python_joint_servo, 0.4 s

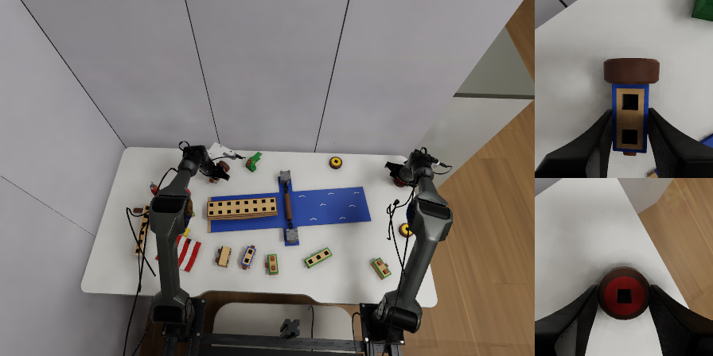R joints -16 139 -110 -6 49 20, 509 -472 22, 22 -14 -97, -54 -84 -1, 51. L joints 0 137 -103 -8 49 32, 514 260 40, 23 -12 -97, -50 -87 -1, 32. Camera -82 42 1089, 48 1 -88, 2 -100 0
right.servo_j([-0.281, 2.422, -1.918, -0.102, 0.852, 0.344])
right.gripper.move(0.051)
left.servo_j([-0.008, 2.394, -1.803, -0.132, 0.856, 0.555])
left.gripper.move(0.032)

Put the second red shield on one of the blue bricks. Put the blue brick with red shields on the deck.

right.servo_j([-0.206, 2.337, -1.898, -0.109, 0.848, 0.283])
right.gripper.move(0.038)
left.servo_j([-0.020, 2.234, -1.737, -0.178, 0.929, 0.384])
left.gripper.move(0.017)
